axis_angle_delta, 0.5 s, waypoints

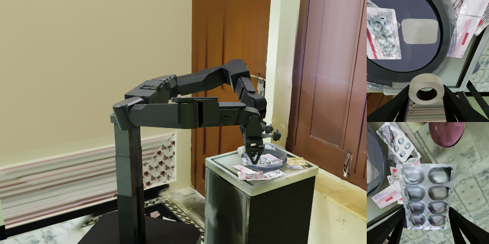R 615 -176 111, 8 3 -100, 26 -97 -1, 63. L 571 14 105, -12 -1 -99, -60 -80 9, 44. Base. Camera 796 -1678 804, -28 90 -34, 95 30 0

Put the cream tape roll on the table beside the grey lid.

right position: 0.0 0.0 0.0; rotation: 0.14 0.74 0.66 0.1; gripper: 5.8
left position: -7.3 -0.5 0.0; rotation: -0.03 0.01 -1.00 32.0; gripper: 3.9
base: 0.0 0.0 0.0
